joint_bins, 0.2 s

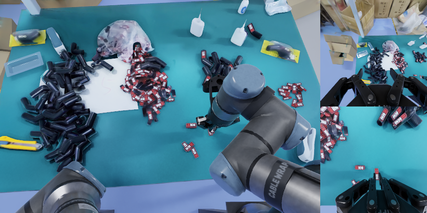R joints -46 -79 -145 -47 90 38, 308 -190 39, 0 -1 -100, 10 -100 1, 13. L joints -44 -54 -110 -86 69 41, 379 362 412, 47 -2 -88, 2 -100 3, 88. Camera 78 -6 752, 39 -1 -92, -1 -100 1

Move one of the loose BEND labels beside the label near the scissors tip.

128 125 126 132 128 128 37 128 128 128 128 128 128 255
